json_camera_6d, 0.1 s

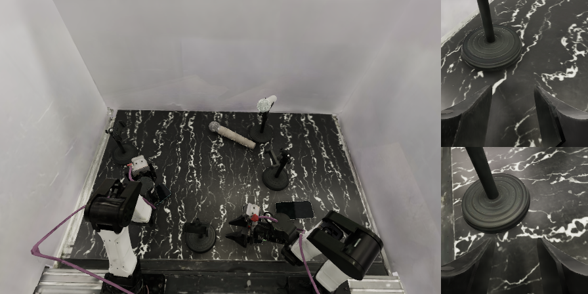R 36 291 871, -95 -11 28, 27 -70 66, 46. L -329 82 996, -45 -70 55, 89 -35 28, 45. Camera 943, 2 -57 -82
{"right": {"position": [0.036, 0.291, 0.871], "rotation": [-0.126, -0.710, -0.693, 0.274, -0.696, 0.664], "gripper": 0.046}, "left": {"position": [-0.329, 0.082, 0.996], "rotation": [0.007, -0.619, -0.786, 0.894, -0.348, 0.282], "gripper": 0.045}}

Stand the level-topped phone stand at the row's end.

{"right": {"position": [0.010, 0.293, 0.864], "rotation": [-0.122, -0.627, -0.770, 0.153, -0.778, 0.609], "gripper": 0.046}, "left": {"position": [-0.329, 0.082, 0.996], "rotation": [0.007, -0.619, -0.786, 0.894, -0.348, 0.282], "gripper": 0.046}}
